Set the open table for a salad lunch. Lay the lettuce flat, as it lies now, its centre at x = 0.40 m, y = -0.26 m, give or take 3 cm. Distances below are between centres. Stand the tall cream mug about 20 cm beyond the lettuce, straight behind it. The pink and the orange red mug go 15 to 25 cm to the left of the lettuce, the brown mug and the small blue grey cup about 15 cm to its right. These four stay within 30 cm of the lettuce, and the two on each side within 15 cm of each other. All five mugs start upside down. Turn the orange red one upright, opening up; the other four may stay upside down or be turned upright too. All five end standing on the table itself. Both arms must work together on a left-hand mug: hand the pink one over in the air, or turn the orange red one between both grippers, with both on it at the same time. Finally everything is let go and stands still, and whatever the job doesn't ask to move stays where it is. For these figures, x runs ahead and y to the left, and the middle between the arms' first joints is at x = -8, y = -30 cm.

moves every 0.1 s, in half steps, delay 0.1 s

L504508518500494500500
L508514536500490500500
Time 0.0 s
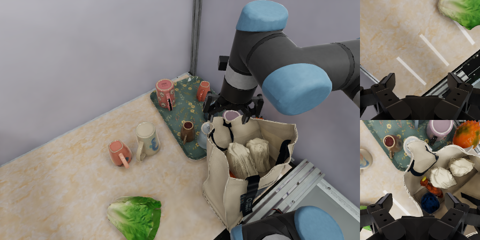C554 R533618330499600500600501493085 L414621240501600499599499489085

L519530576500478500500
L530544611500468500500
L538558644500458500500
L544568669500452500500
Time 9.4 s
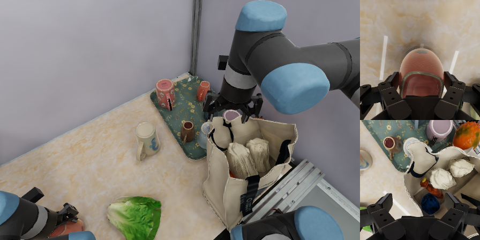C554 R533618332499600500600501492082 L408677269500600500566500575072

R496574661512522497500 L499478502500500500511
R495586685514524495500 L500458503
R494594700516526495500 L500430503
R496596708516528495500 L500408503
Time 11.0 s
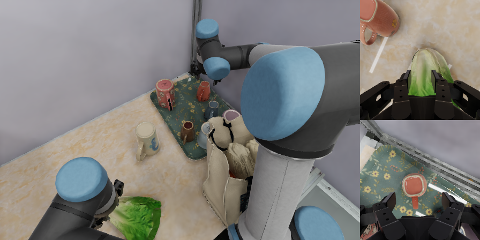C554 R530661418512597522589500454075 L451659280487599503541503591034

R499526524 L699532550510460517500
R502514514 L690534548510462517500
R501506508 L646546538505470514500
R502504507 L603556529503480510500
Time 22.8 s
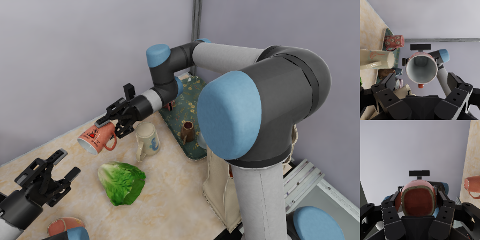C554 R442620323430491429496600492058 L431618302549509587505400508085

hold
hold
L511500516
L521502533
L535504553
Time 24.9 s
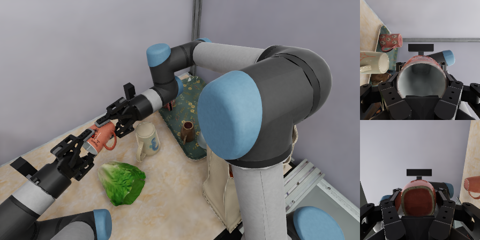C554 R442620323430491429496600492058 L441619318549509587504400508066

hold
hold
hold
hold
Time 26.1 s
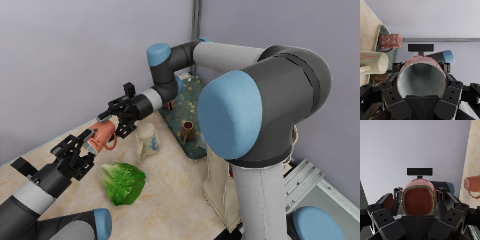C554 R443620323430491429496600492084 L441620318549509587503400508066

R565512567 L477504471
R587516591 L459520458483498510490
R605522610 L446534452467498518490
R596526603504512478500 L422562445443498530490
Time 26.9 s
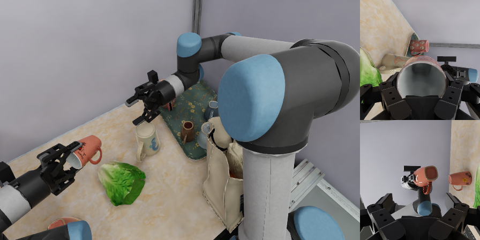C554 R460624341426504432509599495085 L428630311543541581517409537066

R515506526513540435500 L428570452441498529490
R513506522516542427500 L418578449432498535490
R510504520515540436500 L438554462451498526490
R512508521519548420500 L422568457439498532490
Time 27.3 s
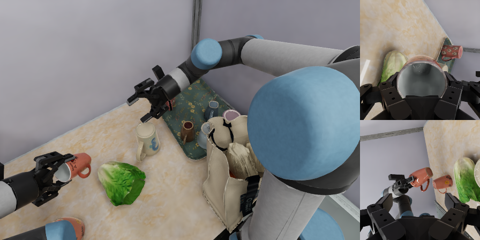C554 R462626344422527443534594498085 L417641305535567565528426561066

R513512522523556405500 L407580451428498537490
R516516522525562392500 L390596444414496543490
R515520523529570380500 L385600440404496549490
R517522525531574371500 L386600439398496551490
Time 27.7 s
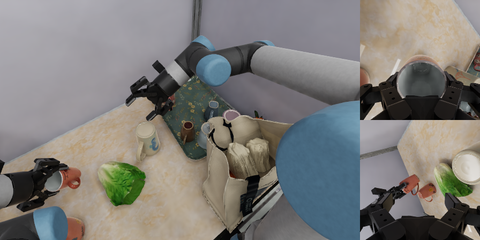C554 R464628346428556459563578496085 L407651300522587543536452580066

R517526525534578366500 L400604446414496543490
R515524526536578367500 L416608455432498535490
R517532525535572379500 L441602469456500522490
R513540522534564391500 L461596482475500514490
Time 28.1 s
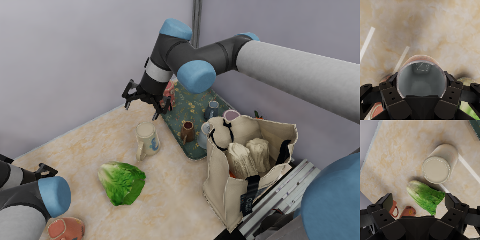C554 R466633348462591484592535480085 L394664293504600508539491592066

R511582518523544422500 L477580491488500506490
R509620514515528449500 L490566497
R506628509509516472500 L496546499
R504624505505508486500 L498530499
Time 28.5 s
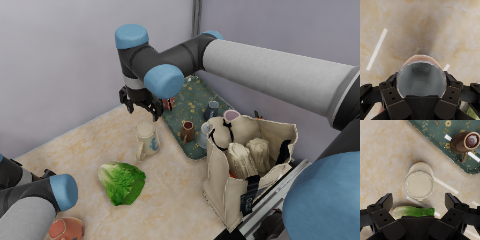C554 R468641351496600499593503462085 L390674291500600500539500592066

R502594501502502494500 L500516500
R500562497 L500508500
R501538496 L500504500
R499522494
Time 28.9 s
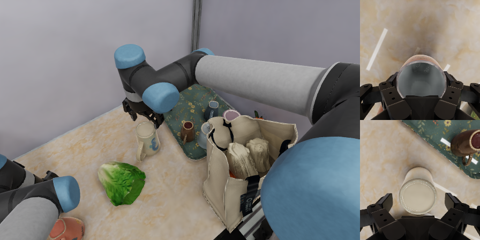C554 R468652352500600501592501460085 L390677291500600500539500592066

R499514494
R499510494
R499508494
R501506496
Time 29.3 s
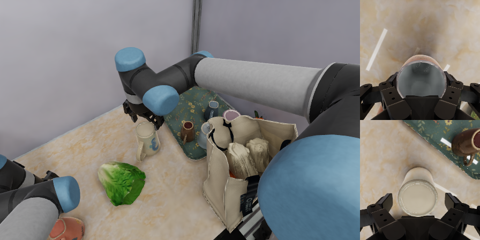C554 R468654352500600501592500460085 L390677291500600500539500592066

R500502497
hold
hold
hold
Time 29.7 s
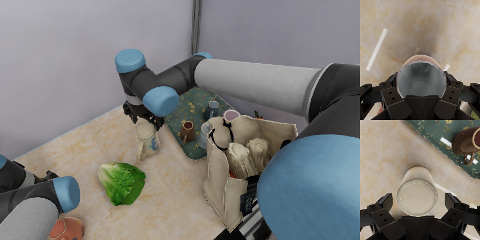C554 R468655351500600500592500461085 L390677291500600500539500592066

R497504498
R495512494
R492518491
R488522489
R490518490
R493520492
R495524496
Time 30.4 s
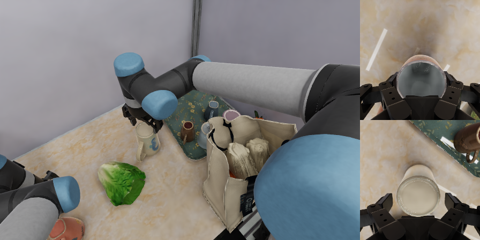C554 R467657350500600500592500461085 L390677291500600500539500592066

R498528499
R500530500
R500532500
R500534500
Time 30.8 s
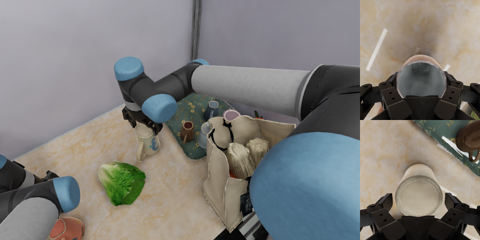C554 R466660350500600500592500461085 L390677291500600500539500592066

R500534500
R500534500
R500534500
R500528500
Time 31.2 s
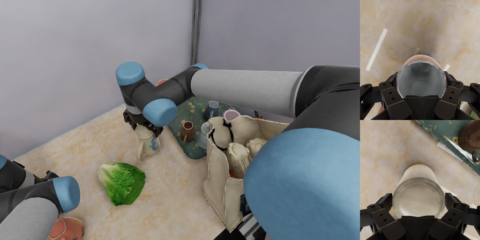C554 R466664349500600500592500461085 L390677291500600500539500592066

R500516500
R500502500
R500496500500502500460
R500492500500502500460
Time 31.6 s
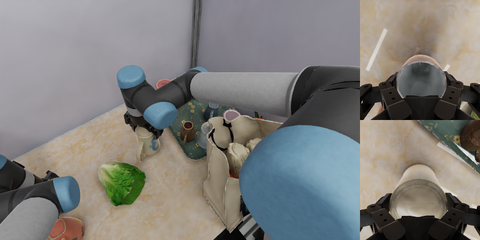C554 R466666349500600500592500461085 L390677291500600500539500592066

R499492502500502500460
R499492502
R499492502500500500460
R499492502500500500460
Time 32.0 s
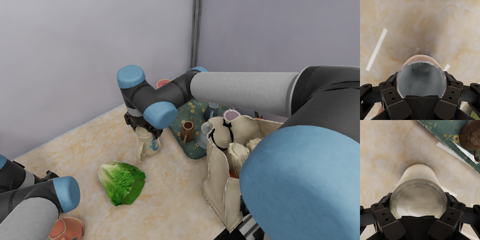C554 R466666349500600500592500461078 L390677291500600500539500592066

R498492503502500501460
R498494503
R498494503
R498494503
R498494503
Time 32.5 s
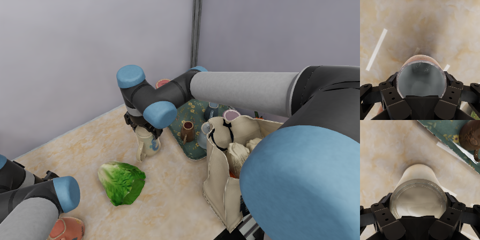C554 R466666349500600500592500461078 L390677291500600500539500592066

R499496502
hold
hold
hold
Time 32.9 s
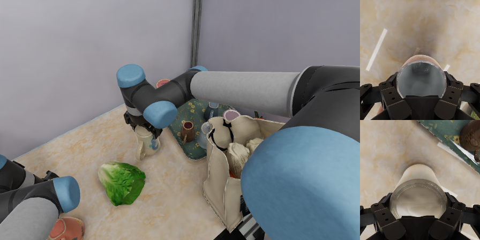C554 R466665350500600500592500461078 L390677291500600500539500592066

hold
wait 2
R500482500 L501502498500500500519
R500464500 L501500498500500500519
R480424500 L501500498500500500519
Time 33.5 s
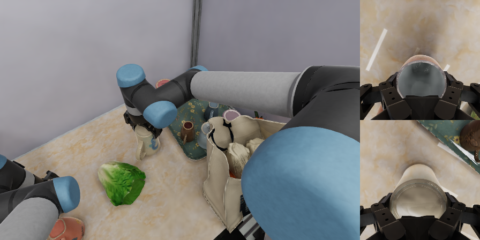C554 R466665350500600500592501461078 L390677291500600500539500592066

R462390502 L501500498500500500519
R413390503 L501480498500500500515
R373400503 L500462500
R338438505 L500434500
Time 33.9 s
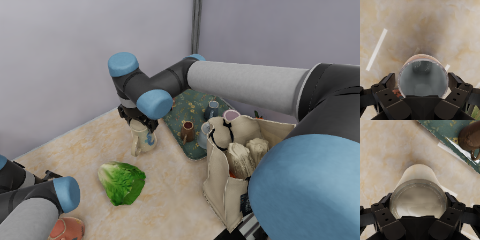C554 R461654350500600500592500461078 L390677291500600500539500592085

R312476506 L500410503
R299506506 L500382503
R292526506 L500360503
R303552504 L500340503
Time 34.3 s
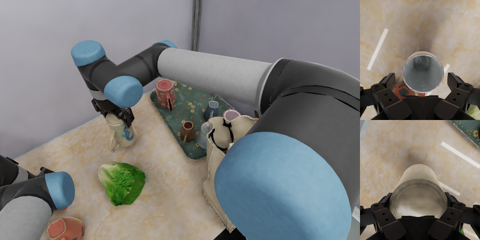C554 R440648351499600501592501461078 L390668291500600500539500592085

R314570502 L500328503
R362584502 L500344503
R403592500 L500364500
R443586500 L500404500
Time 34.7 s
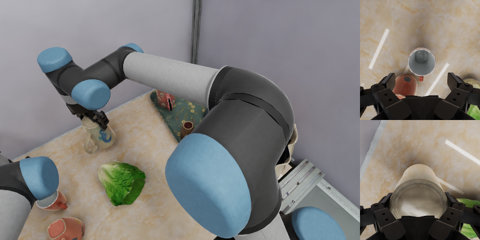C554 R419654351499600501592501461078 L390650291500600500539500592085

R470576500 L500436500
R486556499 L500460500
R494538501 L500476500
R497526500 L500486500
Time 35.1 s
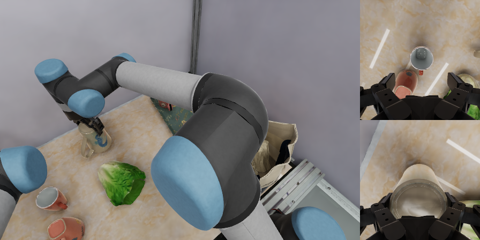C554 R413662352499600501592501461078 L390642291500600500539500592085

R500520500 L502494501
R501516498
R501514498 L502504501
R501510498 L500506500
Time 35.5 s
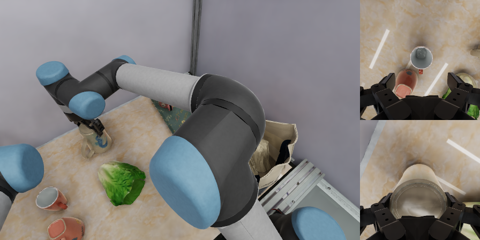C554 R413664352499600501592501461078 L390640291500600500539500592085

R501506498 L500506500
L500506500
L500506500
L500506500
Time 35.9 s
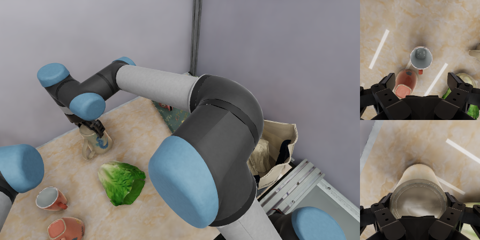C554 R413666351500600500592500461078 L390640291500600501539499592085

L500504500
hold
hold
hold
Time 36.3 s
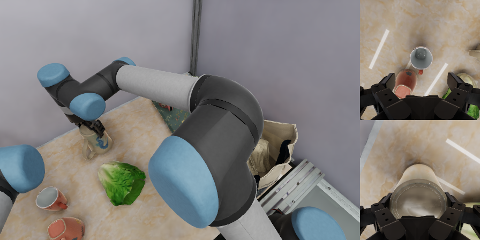C554 R413666351500600500592500461078 L390640291500600501539499592085

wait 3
R500496500500500500514
R500496500500500500507
R500496500500500500507
R499494502500500500507
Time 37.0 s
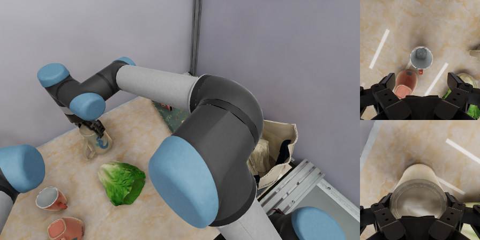C554 R413666351500600500592500461078 L390640291500600500539500592085

R499474502500500500506
R499454502
R499426502
R500404500
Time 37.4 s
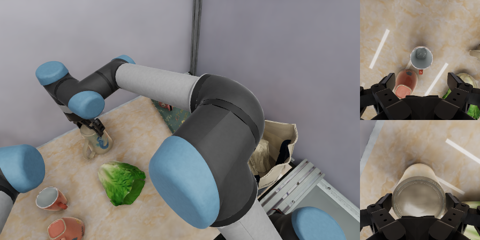C554 R413663351500600500592500461085 L390640291500600500539500592085

R532402511500496500500
R565406520500490500500
R615436535500482500493
R655466550500476500493
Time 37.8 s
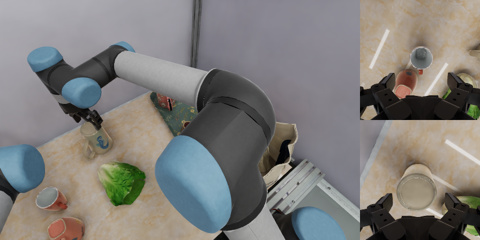C554 R416652352500600500593500462085 L390640291500600500539500592085

R686494558500470500493
R704512564500468500490
R713520565500466500500
R717524566500466500500
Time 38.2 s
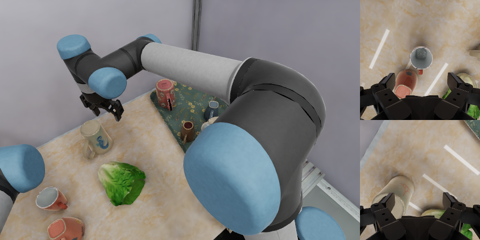C554 R436649359500600500596500473078 L390640291500600500539500592085

R717526566498466499500
R717528566498466499500
R717528566498466499500
R717528566500466500500
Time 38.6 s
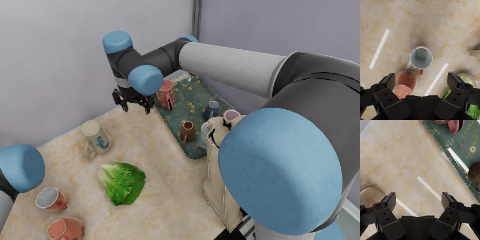C554 R461651367500600500599500487075 L390640291500600500539500592085

R719528564500466500500
R719528564500466500500
R719528564500466500500
R719528564500466500500
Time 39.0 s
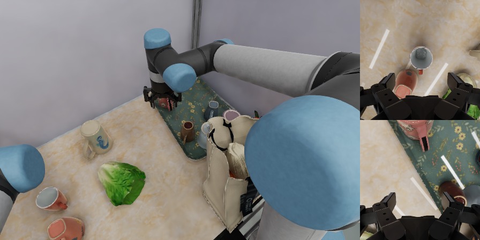C554 R487654375500600500600500501075 L390640291500600500539500592085

R719528564500466500500
R719528564500466500500
R713530562498466499500
R705532559498466499500
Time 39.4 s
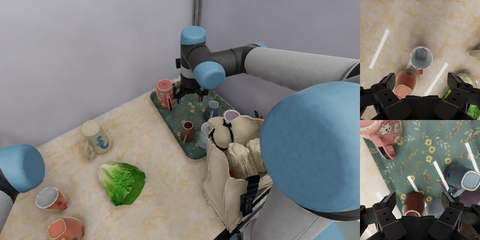C554 R513656383500600501599500516075 L390640291500600500539500592085

R663546545498474499500
R621556532500482500500
R576550519500490500500
R544540510
